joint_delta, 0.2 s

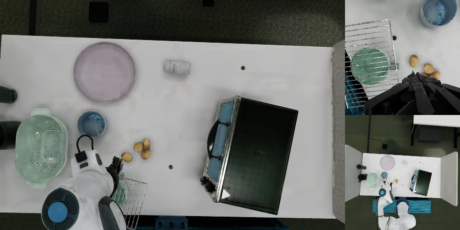R joints 19 -8 12 -155 1 145 -38, 339 195 166, 0 -3 -100, 93 -37 1, 0. Camera 504 28 935, 4 -2 -100, 2 -100 3

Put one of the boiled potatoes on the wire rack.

R521652460522488637595500
